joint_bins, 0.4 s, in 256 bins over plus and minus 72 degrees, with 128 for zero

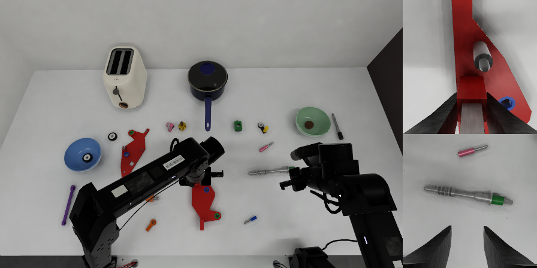R joints 4 60 65 -67 -4 -9, 245 -273 160, 41 11 -91, 24 -97 -1, 30. L joints -48 113 90 -67 -1 -48, 251 24 49, -1 0 -100, 0 -100 0, 22. Camera 56 -1 805, 44 1 -90, 0 -100 -1

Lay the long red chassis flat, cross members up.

128 128 128 128 128 128 85 128 128 125 131 128 128 0
